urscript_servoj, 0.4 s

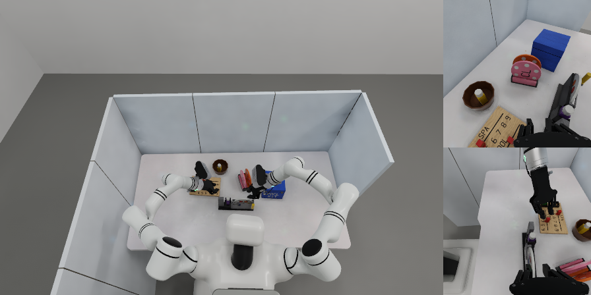R joints 58 76 -127 -79 -79 -68 130, 360 -62 196, 0 50 -87, 100 -1 0, 25. L joints -35 -87 113 76 99 57 -140, 427 111 126, 29 -54 -79, -87 -49 2, 29. Camera -181 45 1381, 57 3 -82, 2 -100 -2
servoj([1.0097, 1.3199, -2.2207, -1.3728, -1.3717, -1.1860, 2.2729]) # right
rq_move(153) # right
servoj([-0.6084, -1.5249, 1.9784, 1.3244, 1.7348, 0.9959, -2.4355]) # left
rq_move(137) # left

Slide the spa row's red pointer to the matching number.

servoj([1.0089, 1.3201, -2.2207, -1.3728, -1.3719, -1.1862, 2.2762]) # right
rq_move(149) # right
servoj([-0.5981, -1.5651, 1.9778, 1.4371, 2.0802, 0.9753, -2.9308]) # left
rq_move(133) # left
